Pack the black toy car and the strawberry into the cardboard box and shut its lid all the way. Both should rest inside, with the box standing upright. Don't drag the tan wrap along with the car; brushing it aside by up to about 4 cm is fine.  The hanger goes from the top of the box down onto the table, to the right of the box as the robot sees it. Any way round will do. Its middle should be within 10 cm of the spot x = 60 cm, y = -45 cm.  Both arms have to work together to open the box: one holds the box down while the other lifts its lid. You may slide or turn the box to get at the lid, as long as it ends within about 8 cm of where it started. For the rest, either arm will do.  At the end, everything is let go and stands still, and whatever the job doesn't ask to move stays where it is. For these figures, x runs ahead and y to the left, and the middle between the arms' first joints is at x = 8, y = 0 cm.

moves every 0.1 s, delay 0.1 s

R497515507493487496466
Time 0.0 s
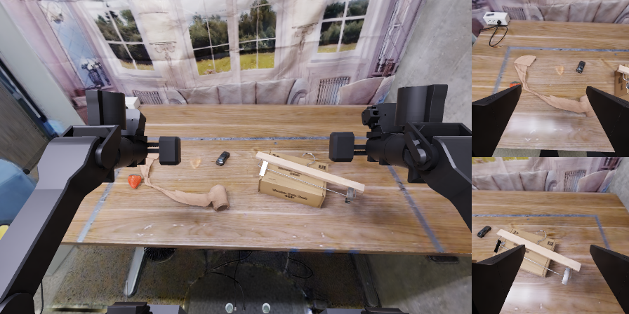C546 R575592354503563577600498498086 L445595356501567575600500499087

R494530514486475491466
R492537517483468489480
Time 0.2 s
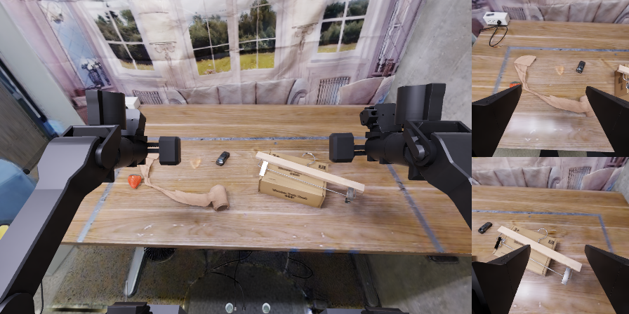C546 R573598357493570571599494515050 L445595356501567575600500499086

R491536517484468489500
R493535517484469489505
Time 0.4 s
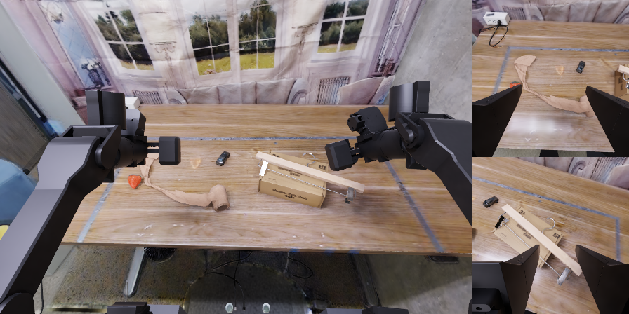C546 R571607362482581557590490542052 L445595356501567575600500499086

R492536517484469489500
R494536516483469490500
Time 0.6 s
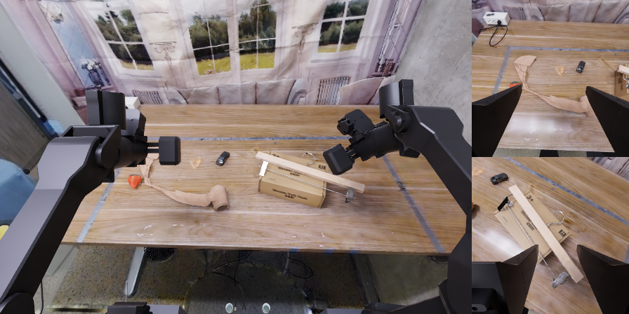C546 R569614365477588542578490562051 L445595356501567575600500499086

R493535516483468490500
R493535516483468489500
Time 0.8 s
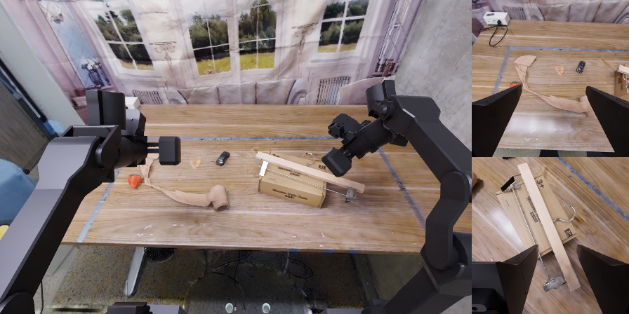C546 R568622369475593526561494579051 L445595356501567575600500499086

R494535516484469489500
R497521509491482494500
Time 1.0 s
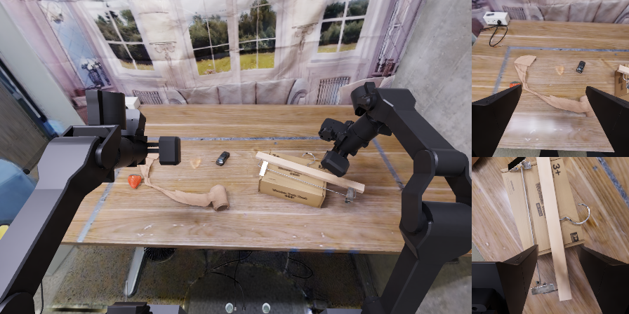C546 R566628371477596514547498588051 L445595356501567575600500499086

R499507503497494498500
hold
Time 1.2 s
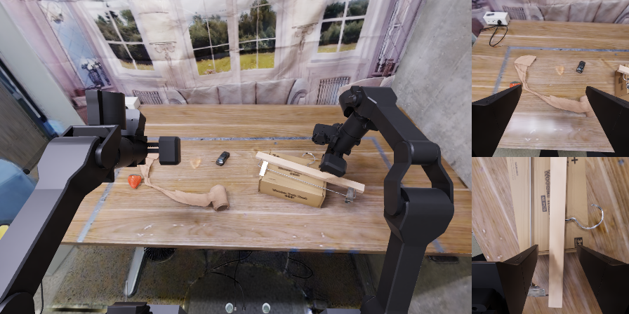C546 R566630372478597510543500590051 L445595356501567575600500499086

hold
hold
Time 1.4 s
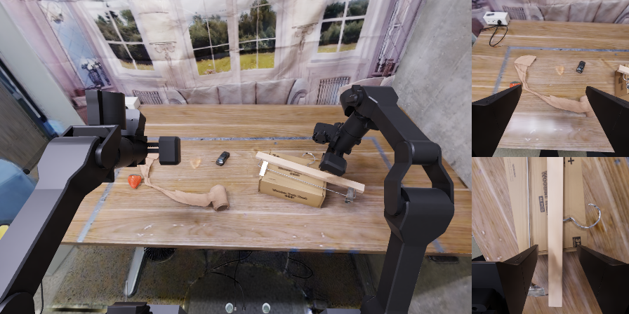C546 R566630372478597510543500590051 L445595356501567575600500499086

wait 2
R498513501
R495526502
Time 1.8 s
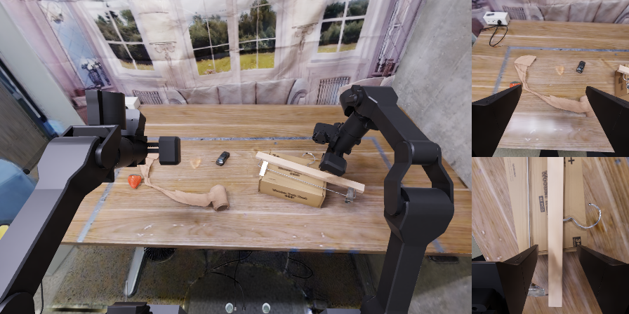C546 R566631372478597510543500590051 L445595356501567575600500499086

R494530502
R496525503
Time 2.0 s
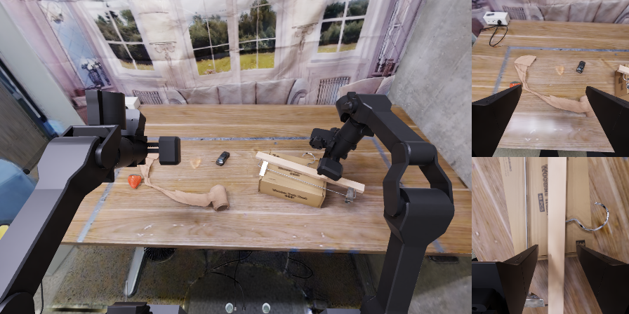C546 R564639372478597510542500591051 L445595356501567575600500499086

R497517502
R498512502
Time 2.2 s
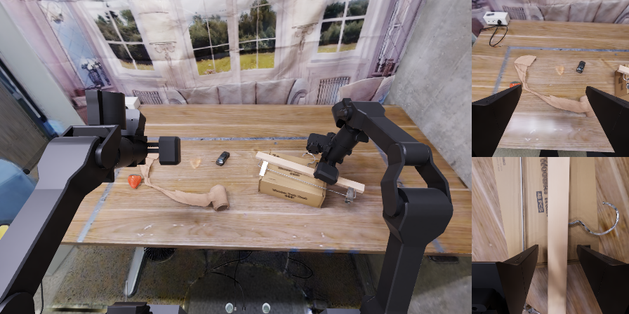C546 R564641373478597510543500591051 L445595356501567575600500499086

R498507501
R499502500
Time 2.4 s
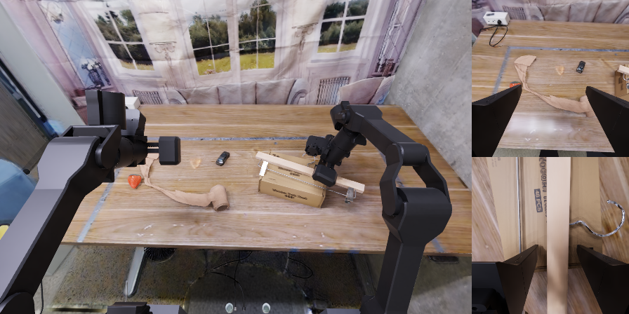C546 R564643373478597510543500591051 L445595356501567575600500499086

hold
hold
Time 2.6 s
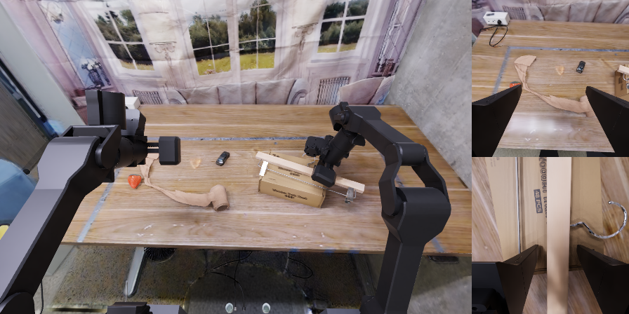C546 R564643373478597510543500591051 L445595356501567575600500499086

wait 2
R499501500500500500460
R500500500500500500460
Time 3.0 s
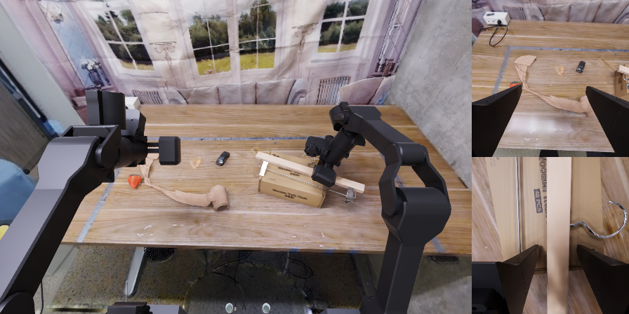C546 R564643373478597510543500590031 L445595356501567575600500499086

R500499500500500500464
R500499500500500500477
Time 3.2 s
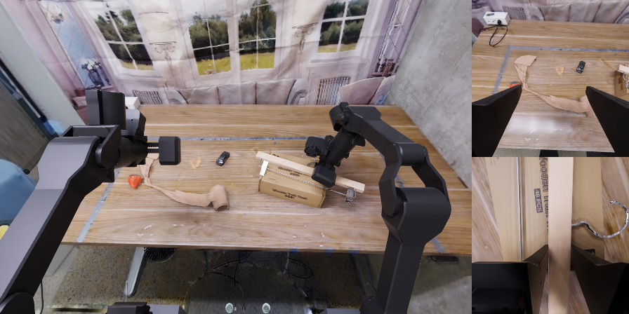C546 R564643373478597510543500590024 L445595356501567575600500499086

R500500500500500500478
R500499501500500500478
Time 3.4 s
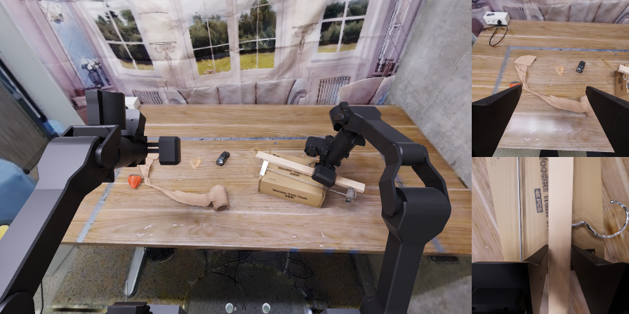C546 R564643373478597510543500590024 L445595356501567575600500499086

R507485501
R515471502
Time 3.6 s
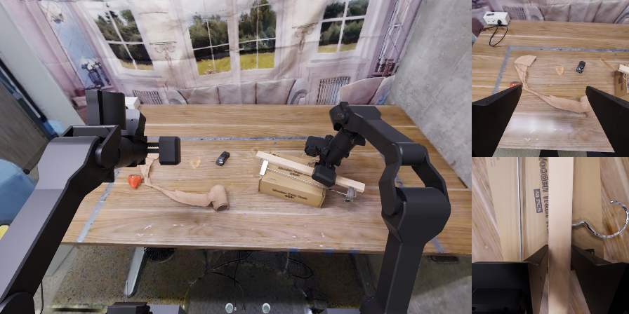C546 R565639374478597510543500590024 L445595356501567575600500499086

R529473505501508500490
R536483508501516500490
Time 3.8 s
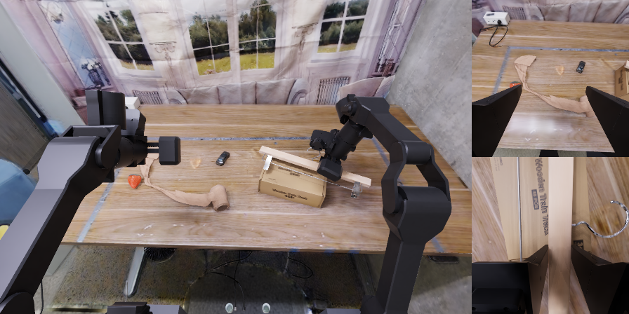C546 R572634374479597512548500588024 L445595356501567575600500499086

R550495512500525500490
R559500514500529500490
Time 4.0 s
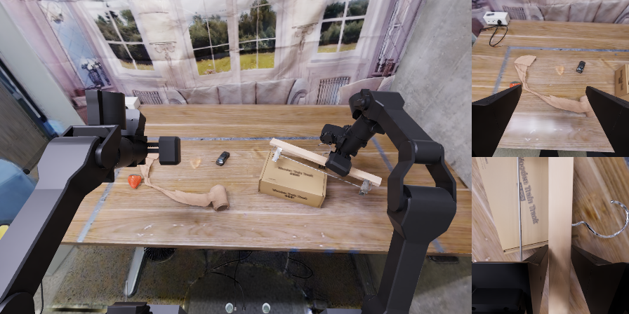C546 R579633376481597514559500580024 L445595356501567575600500499086

R563504514500531501490
R561505514500531501490
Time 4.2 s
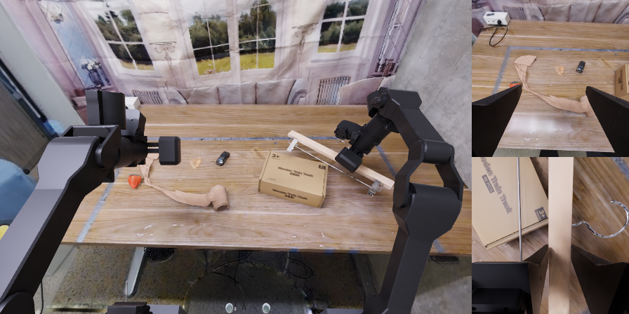C546 R593634379485597518576500565024 L445595356501567575600500499086

R552513513500526501490
R545521511500521500490
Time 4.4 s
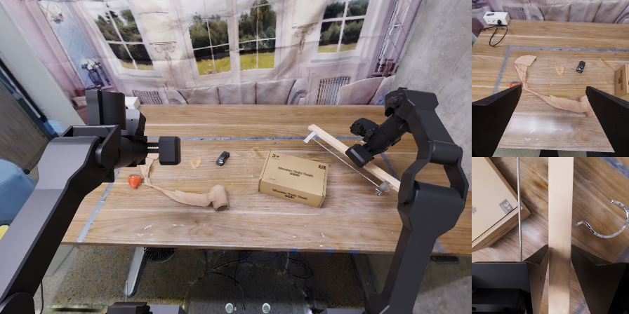C546 R606637382489597521589500546024 L445595356501567575600500499086

R538532509500516500490
R534537509500514500490
